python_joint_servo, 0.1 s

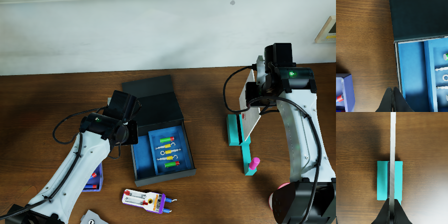R joints -3 117 120 -72 0 0, 474 -272 230, 38 -1 -93, -5 -100 -1, 3. L joints -21 104 88 -55 -9 -23, 402 132 162, 35 3 -94, 6 -100 -1, 0. Camera 60 -7 941, 47 0 -88, -3 -100 -1
right.servo_j([-0.045, 2.037, 2.098, -1.255, -0.007, 0.005])
right.gripper.move(0.003)
left.servo_j([-0.360, 1.813, 1.543, -0.960, -0.156, -0.394])
left.gripper.move(0.000)

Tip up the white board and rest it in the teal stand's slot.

right.servo_j([-0.030, 2.016, 2.032, -1.237, 0.006, 0.016])
right.gripper.move(0.000)
